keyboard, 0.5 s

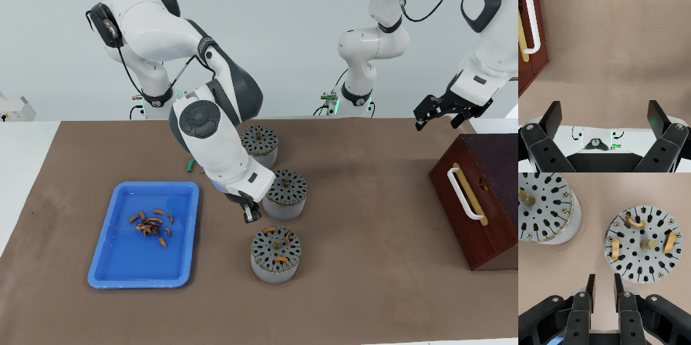R 9 678 384, 28 96 6, 19 0 -98, 22. L 442 535 543, -1 99 14, -100 0 -9, 88. Camera 865, 2 80 60, 100 -3 0

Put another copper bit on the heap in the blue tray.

R> a1
